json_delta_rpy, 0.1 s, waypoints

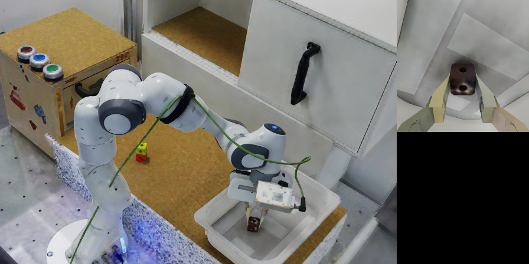R 289 -388 29, -23 -13 -96, 51 -86 -1, 35. Camera -634 -852 1275, 59 47 -66, 67 -74 7

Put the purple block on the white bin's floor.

{"arm": {"position": {"x": 0.2, "y": -0.3, "z": -1.1}, "rotation": {"roll": 0.0, "pitch": -0.2, "yaw": 0.0}, "grip": 0.57}}
